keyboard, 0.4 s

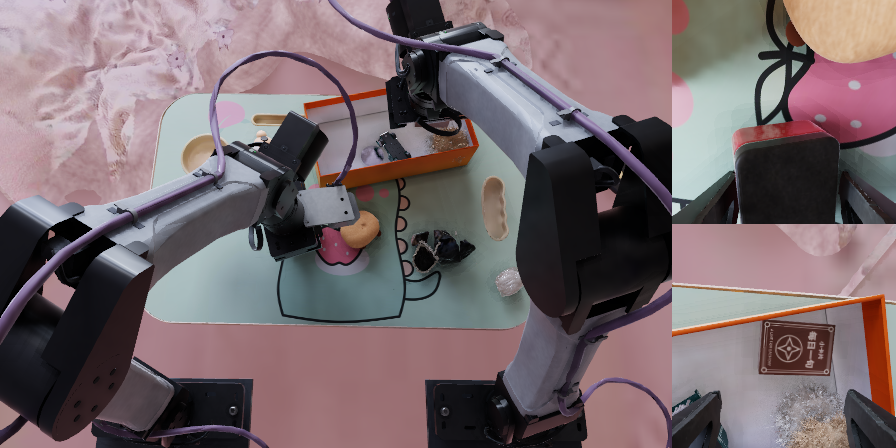R 141 642 391, 16 92 35, 98 -19 5, 64. L -56 696 209, 16 99 4, 27 0 -96, 50. Camera 714, 0 95 30, 100 0 0

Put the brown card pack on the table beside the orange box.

R> d8 f20 w2
